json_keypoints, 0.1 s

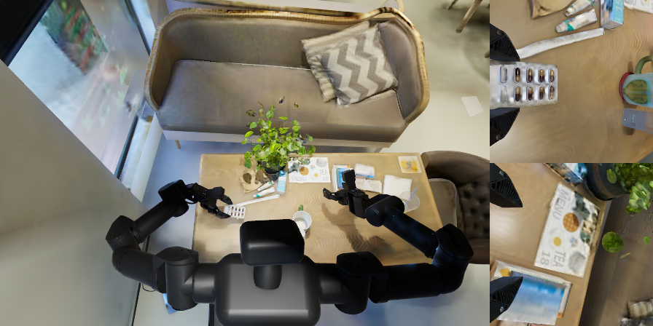R 464 -336 134, 61 20 -77, 31 -95 1, 86. L 365 152 71, -8 -63 -77, -99 11 1, 59. Camera -82 37 1398, 47 3 -88, 3 -100 -2
{"right": {"points": [390.5, -359.3, 225.8, 447.4, -285.7, 133.5, 480.6, -385.9, 134.4]}, "left": {"points": [374.6, 227.3, 163.7, 325.8, 156.2, 71.5, 404.0, 147.5, 70.4]}}

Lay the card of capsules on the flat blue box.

{"right": {"points": [376.7, -318.5, 233.1, 412.0, -233.7, 141.2, 468.2, -316.0, 140.9]}, "left": {"points": [382.8, 162.0, 185.4, 337.6, 89.3, 94.0, 408.4, 80.2, 94.1]}}
